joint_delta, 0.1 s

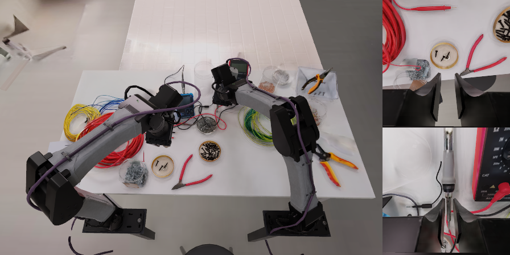R joints 29 128 97 -22 13 34, 486 -65 30, 61 7 -79, -11 -98 -18, 14. L joints -38 85 74 -64 -8 -28, 228 143 146, 29 -4 -96, -15 -99 0, 23. Camera -99 26 843, 49 3 -87, 2 -100 -2

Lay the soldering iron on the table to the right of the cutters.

R501456519484499502487 L500500500500500500499
